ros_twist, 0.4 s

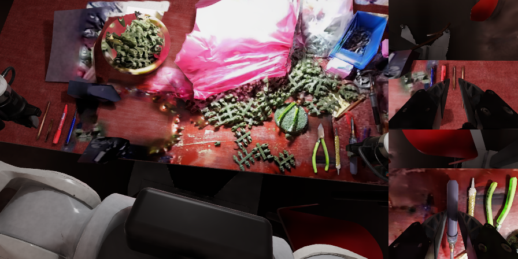R 345 -455 24, 1 1 -100, -14 99 1, 20. L 163 541 93, -24 -2 -97, -10 99 0, 18. Camera 95 13 810, 24 6 -97, 25 -97 0

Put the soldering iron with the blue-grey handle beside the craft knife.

right_twist: {linear: {x: -0.002, y: -0.002, z: -0.016}, angular: {x: -0.01, y: 0.00, z: 0.01}}
right_gripper: {position: 0.000}
left_twist: {linear: {x: 0.000, y: 0.000, z: 0.000}, angular: {x: 0.00, y: 0.00, z: 0.00}}
left_gripper: {position: 0.019}
